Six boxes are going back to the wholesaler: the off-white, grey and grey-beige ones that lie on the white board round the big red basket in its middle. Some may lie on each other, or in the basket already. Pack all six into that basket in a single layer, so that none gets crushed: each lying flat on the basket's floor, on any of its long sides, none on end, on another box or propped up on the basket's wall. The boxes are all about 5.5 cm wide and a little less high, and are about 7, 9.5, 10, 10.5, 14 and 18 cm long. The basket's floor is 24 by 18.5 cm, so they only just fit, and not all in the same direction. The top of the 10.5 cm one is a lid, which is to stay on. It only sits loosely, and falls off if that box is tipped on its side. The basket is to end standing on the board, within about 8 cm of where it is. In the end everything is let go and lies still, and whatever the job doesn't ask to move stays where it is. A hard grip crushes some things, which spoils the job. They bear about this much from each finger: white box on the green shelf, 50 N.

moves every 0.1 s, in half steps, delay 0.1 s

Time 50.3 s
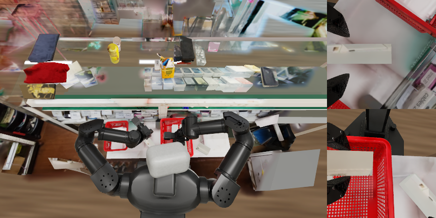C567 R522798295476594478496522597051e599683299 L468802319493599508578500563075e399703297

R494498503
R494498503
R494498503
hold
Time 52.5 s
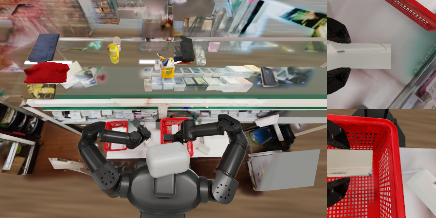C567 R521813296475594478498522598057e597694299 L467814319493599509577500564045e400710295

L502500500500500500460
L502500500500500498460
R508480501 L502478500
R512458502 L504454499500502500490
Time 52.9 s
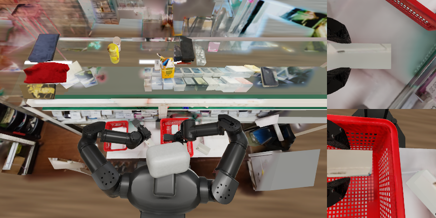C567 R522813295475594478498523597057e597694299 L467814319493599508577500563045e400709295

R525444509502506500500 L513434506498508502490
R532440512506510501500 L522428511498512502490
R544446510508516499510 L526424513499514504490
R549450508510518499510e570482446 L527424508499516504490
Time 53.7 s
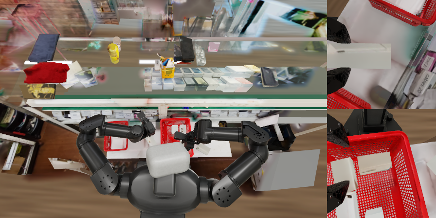C567 R539794296473596489517516597071e618684282 L475789319488599504587509548045e404698302

R571488505508516499500 L565458516499522506490
R569492503508514499500 L569468515499522506490
R571498501506516497500e545516413 L573480515499522506490
R569500501506516497500e539520410 L573490515499522508490
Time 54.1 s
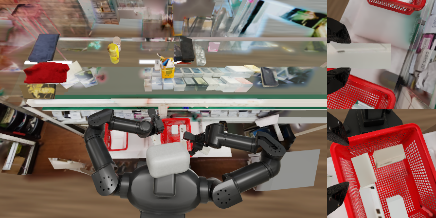C567 R553792296473596497528510596074e628684267 L487782321484599504593514534045e417695309

R567504501506516499500 L572494513499520508490e589486529
R566506499506514499500 L574496512499520508490e590486524
R568514497506516499500 L571504515499522508490
R564516500506516499500 L568514513499522510490
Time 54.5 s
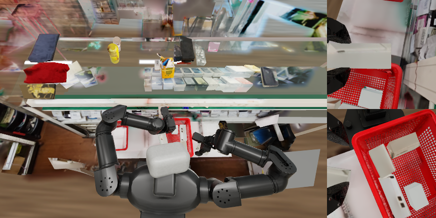C567 R567793296475597504538506593074e634688250 L502782323479598506596519519045e433693314

R538512499502510500500 L539510507501512506490
R534514499502508498500 L527522503499510504490
R540516501504510497500 L521534505499512506490
R542518498502512498500 L525536505501512506490
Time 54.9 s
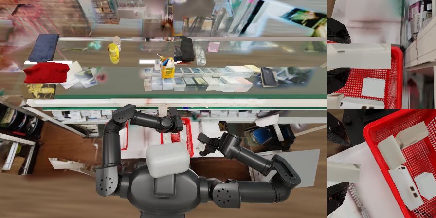C567 R576796297476597509544503590074e636689239 L510785324476597507597524509045e444694315

R524512499502506500500 L514520502501506504490
R520510499502504500500 L504518501500504502490
R520512499502506500500 L500520502
R520512499502506498500 L500522500500504502490
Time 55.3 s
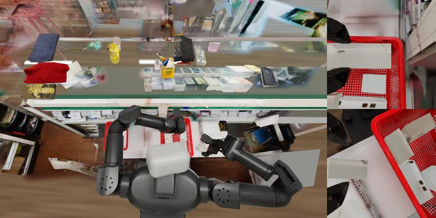C567 R581798296477597511548502588074e636691234 L513790325474596509597526504045e450697315

R518510502 L500516502
R516508502500504498500 L500514502
R514506500 L500512502500502502490
R512506500502504500500 L500510502
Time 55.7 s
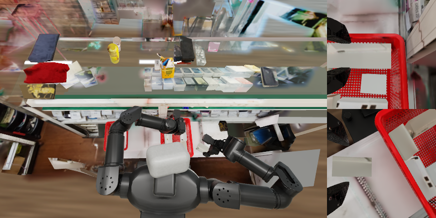C567 R584800296478597512550501586074e636691232 L513794325473596509596527502045e451698315

R512508500 L502510502
R514508500 L500510502e502516498
R510504501500504498500 L500508500500502500490e500514498
R506502501
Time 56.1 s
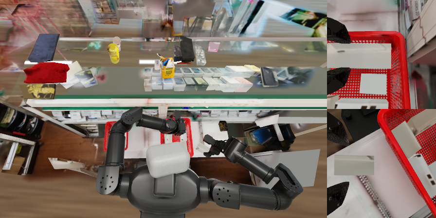C567 R586801296478597513552500586074e636691231 L513796325473596509596527501045e452700314

L501498504
R501500504 L499496506
L499496504
L499498504
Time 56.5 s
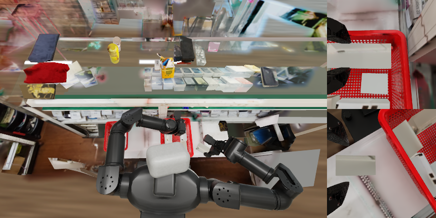C567 R586802296479597513553500585074e636691231 L513796325473596509596527501045e452701314

hold
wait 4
L498516500500498502490
L496532503500496502490
L497542496
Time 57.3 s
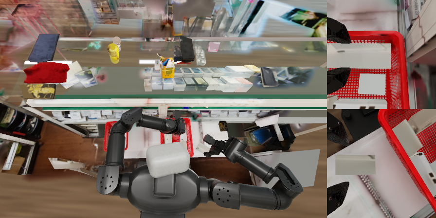C567 R586802296479597513553500585074e636691231 L513797326473596510596527502045e452701314

L501542492
R497516504500498502500 L505540491
R493534509 L505538489
R494546503 L505534491e507532491
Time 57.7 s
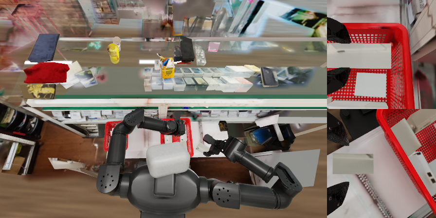C567 R585803298478596514552500585074e636691233 L513805325472596509596527503045e454706313

R492546499 L505532491e505530489
R496536497 L505526489
R497528496 L507520491
R499516496500500500460 L503512494500500500526
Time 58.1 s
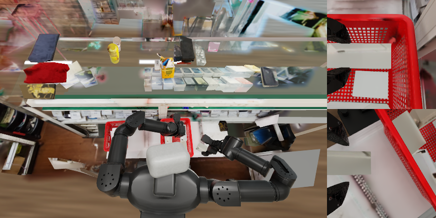C567 R584811299478597514552500585074e636691241 L514810325472596509596528503045e455710311

R499506496500500500460 L501506494500500500526
R501502496500500498460 L501502496500500500523
R501500496500500498460 L501502496500502500510
R501502496500500500460 L501502496
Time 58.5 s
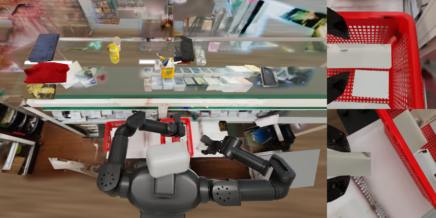C567 R584812299478597514552499585046e635691242 L514811324472596509596528503068e456711311

R502502498498500500460 L501502496
R502502498498500500460 L499502496
hold
R500478498 L506480497
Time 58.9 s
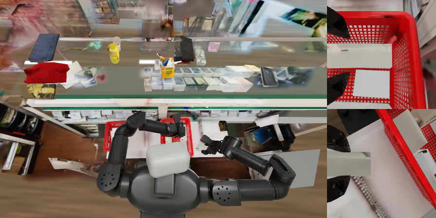C567 R584812299478597514552500585046e635691241 L514811324472596509596528502069e455710311

R500456498 L512458498
R495434507504504501490 L510440499502500498500
R495426511504506501490 L500432498503502496500
R495424509502508502490 L481434496507504493505
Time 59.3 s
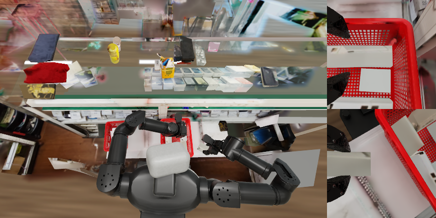C567 R585804297479597513554501584046e636691236 L515803323473596510596527502069e454707312

R495422511504508501490 L471436496509506491505
R489422511504510501490 L461438495509508491507
R482424515504512501490e500486498 L459440495509508491505
R469432522504516499490e502480530 L451448494511508490505e438434504
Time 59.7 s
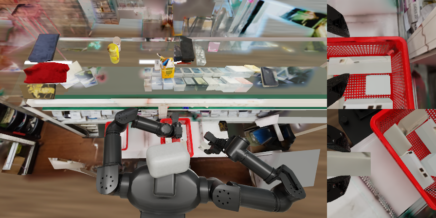C567 R583789297479597514560501580046e636690231 L509791322479596517598522498075e443699314

R458444522502520500490 L444456491511508490500e435428499
R445460525502520500490 L438472492509508495500
R442474532504522499490 L442486492507506495500
R435488529502522500490 L444494489507506493500
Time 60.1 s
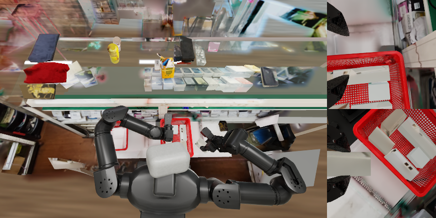C567 R574780301482597518572500570046e636687240 L500783320486596525599516494079e430689314

R437496525500524500490 L444496489507506493500e446458485
R434502519498524500490 L442498488505506495500e451454482
R434504517498522500490 L440496492508506497500
R434506517498522500490 L442500490505504495500
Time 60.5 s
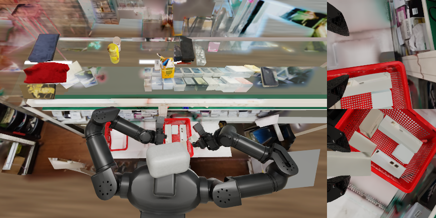C567 R561779306486596522583499556045e633685255 L490782318493595531599511490079e419683310

R434506517498524500490 L444502487505504493500
R435514515500526500490e470528564 L442502488505506493500
R435522515500526500490e466538563 L442502486503506496500
R433530511498528502490 L442500488505506495500e431488449
